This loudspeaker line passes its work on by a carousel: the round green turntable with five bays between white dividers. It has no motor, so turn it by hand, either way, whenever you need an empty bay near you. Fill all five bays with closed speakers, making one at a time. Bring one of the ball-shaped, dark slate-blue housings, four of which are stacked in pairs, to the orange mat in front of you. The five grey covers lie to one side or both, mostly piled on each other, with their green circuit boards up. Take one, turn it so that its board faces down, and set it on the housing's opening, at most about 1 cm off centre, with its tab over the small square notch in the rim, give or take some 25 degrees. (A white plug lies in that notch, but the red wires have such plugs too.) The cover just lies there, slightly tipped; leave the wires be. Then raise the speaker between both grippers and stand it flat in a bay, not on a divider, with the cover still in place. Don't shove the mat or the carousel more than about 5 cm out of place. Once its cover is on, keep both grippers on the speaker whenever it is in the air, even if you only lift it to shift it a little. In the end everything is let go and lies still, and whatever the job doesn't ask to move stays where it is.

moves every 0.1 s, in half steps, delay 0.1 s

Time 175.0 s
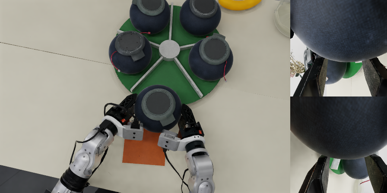C571 R526686310482535592508407537041e529682224 L494686317555535576492593463041e445682245

R503488608503490505500 L567488593501512494500
R497492593503490505500 L561490576501512494500
R494492578503490505500 L556490561501512494500
R482506545505490505500 L544504529503512493500
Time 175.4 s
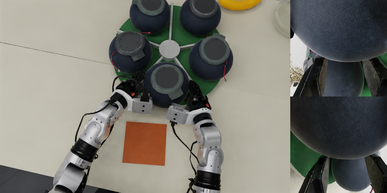C571 R532687327481536591508408538041e535675239 L500687334556536575491592463041e452674259

R477514524507490504500 L539514507503512493500
R472520511507490503500 L535518494504512493500
R472514511508490500500 L535512494506510492500
R472502511506490499500 L535500492505512495500
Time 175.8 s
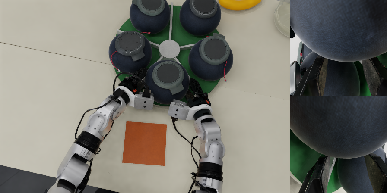C571 R533692330480535592511408537041e536671243 L501692337556535575492592463041e455670263

R471498509504490499500 L535496490501512498500
R495494503501490498500 L511492495500512498500
R518490500500490498500 L488490501500512498500
R528478473500492498500 L467474481500512498500
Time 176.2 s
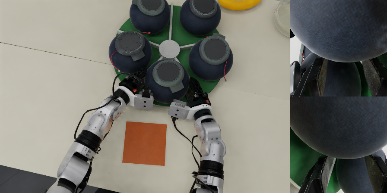C571 R533693330478533592510407535042e536671243 L501692338558532575493593465041e454670263

R541464447 L447462465
R544434426506500501500 L428440449
R543414422508500500500 L424424446503496497500
R536418426508498500500 L439412449509500494500
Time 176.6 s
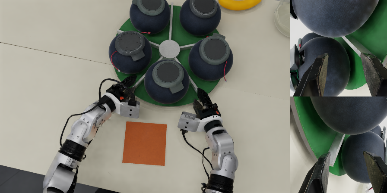C571 R539691319476536590508408539042e540675234 L491691329560537571490591461041e444675257

R534426434508500500500 L448416455509500494500
R524450461506500501500 L466442477507500496500
R513468485 L485460495505500497500
R508484500 L496476507
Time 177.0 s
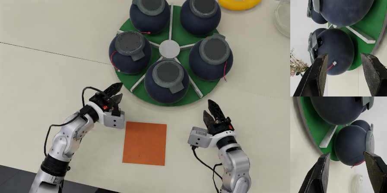C571 R543682309475534591508407537042e543678225 L483682321561535571491592463041e436677249

R509490502 L494484508e507502503
R509492502 L496484507e507502503
R509492502 L494484510
R507492503 L496490507
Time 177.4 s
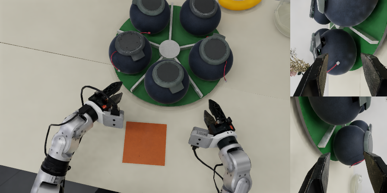C571 R543681309475533591509407537042e543678225 L483681322562534571492593463041e436678249

R505494503 L497494505
R502496501 L499498502
hold
hold
